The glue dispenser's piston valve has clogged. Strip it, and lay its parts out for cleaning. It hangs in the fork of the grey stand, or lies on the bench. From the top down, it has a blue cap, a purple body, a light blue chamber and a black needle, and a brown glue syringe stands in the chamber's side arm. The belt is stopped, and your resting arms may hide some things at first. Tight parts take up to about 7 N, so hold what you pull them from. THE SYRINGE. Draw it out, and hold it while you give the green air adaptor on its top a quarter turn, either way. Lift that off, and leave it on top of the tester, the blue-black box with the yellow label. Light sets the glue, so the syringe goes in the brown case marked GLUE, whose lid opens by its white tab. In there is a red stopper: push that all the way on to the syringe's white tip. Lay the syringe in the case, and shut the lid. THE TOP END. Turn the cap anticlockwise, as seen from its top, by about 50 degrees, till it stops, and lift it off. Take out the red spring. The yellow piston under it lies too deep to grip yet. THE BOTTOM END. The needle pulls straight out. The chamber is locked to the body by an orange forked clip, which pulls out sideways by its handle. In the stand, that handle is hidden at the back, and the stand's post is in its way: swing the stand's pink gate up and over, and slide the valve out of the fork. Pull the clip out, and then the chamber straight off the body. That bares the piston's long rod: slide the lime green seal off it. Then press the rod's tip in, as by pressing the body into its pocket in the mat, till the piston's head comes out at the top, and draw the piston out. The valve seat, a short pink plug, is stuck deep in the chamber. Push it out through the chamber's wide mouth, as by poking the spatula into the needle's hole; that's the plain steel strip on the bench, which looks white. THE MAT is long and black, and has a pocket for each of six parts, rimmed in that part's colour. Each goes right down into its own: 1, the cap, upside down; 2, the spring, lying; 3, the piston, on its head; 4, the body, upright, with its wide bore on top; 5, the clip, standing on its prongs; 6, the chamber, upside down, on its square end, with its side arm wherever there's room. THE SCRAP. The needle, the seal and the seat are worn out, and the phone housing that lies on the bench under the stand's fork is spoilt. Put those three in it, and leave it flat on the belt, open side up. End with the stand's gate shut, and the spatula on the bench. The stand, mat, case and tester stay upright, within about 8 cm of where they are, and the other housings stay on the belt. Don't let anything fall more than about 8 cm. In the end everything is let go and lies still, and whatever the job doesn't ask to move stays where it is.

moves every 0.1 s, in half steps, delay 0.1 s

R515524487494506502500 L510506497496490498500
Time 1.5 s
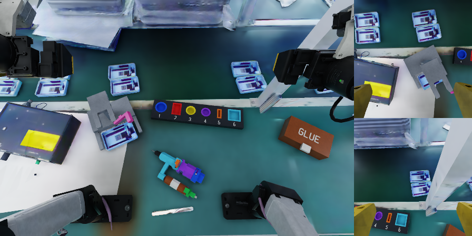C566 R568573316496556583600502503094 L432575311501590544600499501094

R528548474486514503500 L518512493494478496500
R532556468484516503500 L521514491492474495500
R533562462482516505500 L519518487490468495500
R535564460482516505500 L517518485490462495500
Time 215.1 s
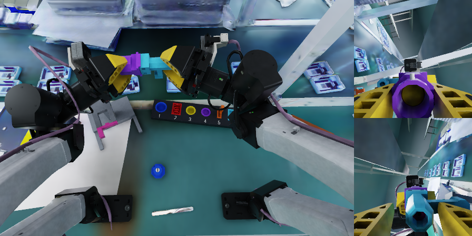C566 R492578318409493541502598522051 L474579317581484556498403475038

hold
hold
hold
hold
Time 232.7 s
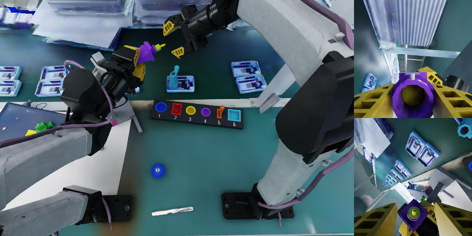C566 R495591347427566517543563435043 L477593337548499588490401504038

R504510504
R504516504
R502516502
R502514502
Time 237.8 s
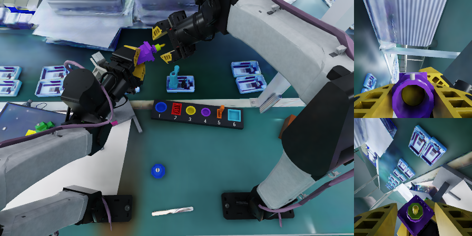C566 R487593343427565522540566436043 L477593337547499588490401504038

hold
hold
R500500500500500500460
R500500500500500500460
R500500500500500500477
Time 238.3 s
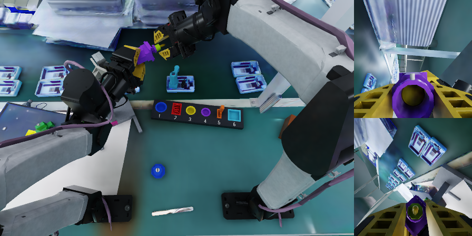C566 R487593343427565522540566436019 L477593337547499588490401504038

R500500500502500500486
R500500500500500500486
R500500500500500500486
R514500507
R525498514
R523498514
R529498516
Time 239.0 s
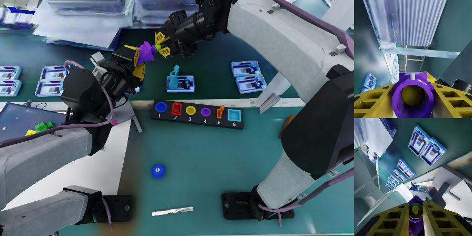C566 R489592345428565522540565435015 L477592337547499588490401504038

R527498512
R523498510
R518500505
R514500505
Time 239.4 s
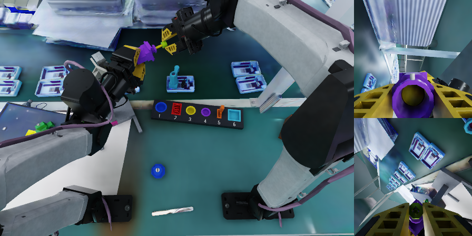C566 R492592347428566522539565435015 L477592337547499588490401504038

R512500503
R514498505
R516498505
R512496503
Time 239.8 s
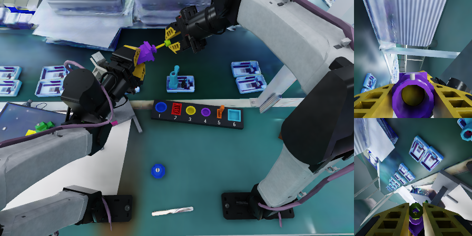C566 R495592348428566523539565435015 L477592337547499588490401504038

R504496498
R500498494
R498498494
R498498494
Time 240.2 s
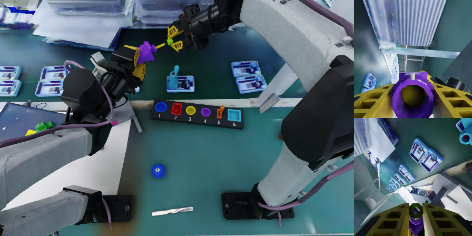C566 R496592349428566523540565435015 L477592337547499588490401504038

R498498494
R498498496
hold
hold
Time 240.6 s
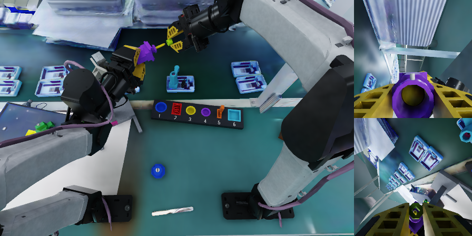C566 R496592348427565521540566436015 L477592337547499588490401504038

hold
hold
R512504507500502498490
R521508511498504498490
R521524509493506491490
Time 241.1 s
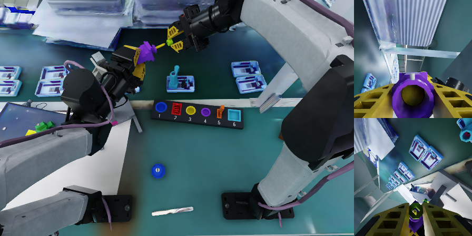C566 R496592348427565521540566436015 L477592337547499588490401504038

R514538505489508485490
R512560503482512477490
R522578503476518468490
R526590504472524464490
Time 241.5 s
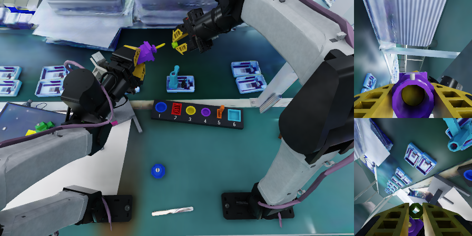C566 R500597350432570520541560431015 L477592337547499588490401504038

R528598502469526460490
R530598502469528458490
R532598504469528458490
R534598500469530456490
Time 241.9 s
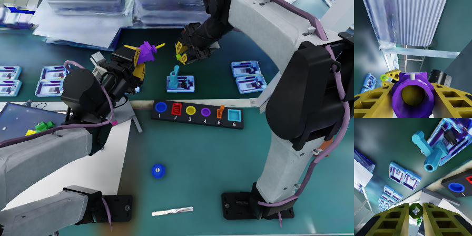C566 R503611351446583515542542420015 L477592337547499588490401504038

R536596498467530456490
R538596497467530456490
R538592495467530456490
R533566488474522464490
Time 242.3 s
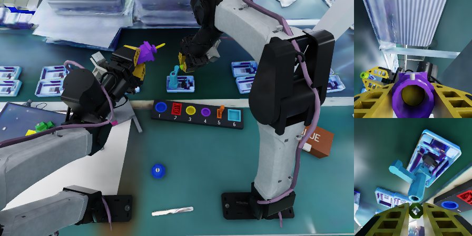C566 R507627353464593505537520409015 L477592337547499588490401504038

R529556486478520468490
R527548486480518471490
R521536487486516475490
R519540487486512477490
